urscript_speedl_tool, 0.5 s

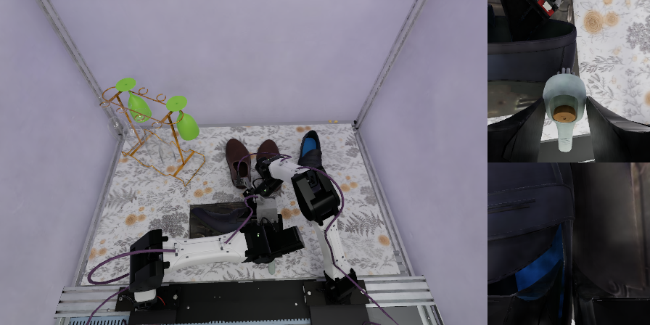R 18 935 380, -68 53 -51, 18 80 58, 9. L 80 832 291, 14 70 70, 99 -17 -3, 43. Camera 973, 0 83 56, 100 0 0

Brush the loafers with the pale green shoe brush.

speedl(in_tool([0.000, -0.001, 0.000, 0.00, 0.00, 0.00]), a=5) # right
rq_move(255) # right
speedl(in_tool([-0.008, -0.066, 0.036, 0.21, 0.04, 0.08]), a=5) # left
rq_move(255) # left
